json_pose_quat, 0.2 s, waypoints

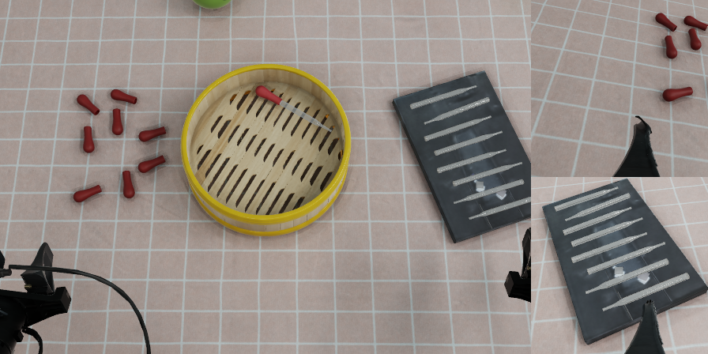R 175 -307 110, 83 -4 -56, -9 -99 -8, 53. L 176 292 116, 84 -3 -54, 5 -99 14, 53. Camera -14 6 865, 35 1 -94, -3 -100 -2
{"right": {"position": [0.175, -0.307, 0.110], "rotation": [0.011, -0.882, 0.059, -0.468], "gripper": 0.053}, "left": {"position": [0.176, 0.292, 0.116], "rotation": [0.050, 0.876, 0.058, 0.477], "gripper": 0.053}}

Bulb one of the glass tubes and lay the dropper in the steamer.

{"right": {"position": [0.203, -0.302, 0.111], "rotation": [0.060, -0.928, 0.217, -0.298], "gripper": 0.018}, "left": {"position": [0.212, 0.263, 0.118], "rotation": [0.024, 0.942, -0.083, 0.324], "gripper": 0.029}}
